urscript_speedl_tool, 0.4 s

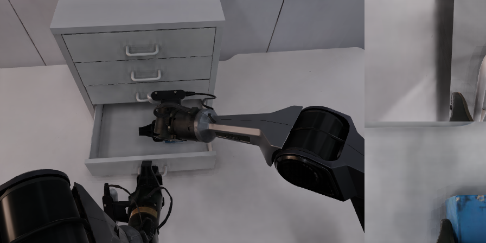R -24 617 396, -2 88 48, 100 -2 7, 50. L -69 610 259, 2 55 84, -3 -84 55, 34. Camera 678, 0 82 57, 100 0 0

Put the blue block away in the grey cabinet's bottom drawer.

speedl(in_tool([0.000, 0.000, 0.001, -0.01, -0.01, 0.00]), a=5) # right
rq_move(64) # right
speedl(in_tool([0.000, 0.000, 0.000, 0.00, 0.00, 0.00]), a=5) # left
rq_move(167) # left
